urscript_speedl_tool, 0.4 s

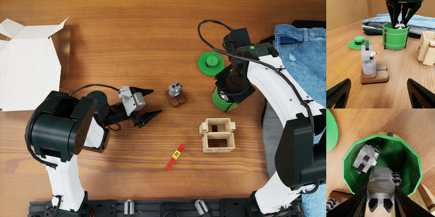R 216 780 316, -1 100 5, 61 5 -79, 32. L -8 799 293, 92 14 36, 37 0 -93, 69. Camera 866, 2 95 32, 100 -2 0

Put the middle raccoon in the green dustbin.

speedl(in_tool([-0.002, 0.001, 0.007, -0.02, -0.01, 0.00]), a=5) # right
rq_move(182) # right
speedl(in_tool([0.000, 0.000, 0.000, 0.00, 0.00, 0.00]), a=5) # left
rq_move(60) # left
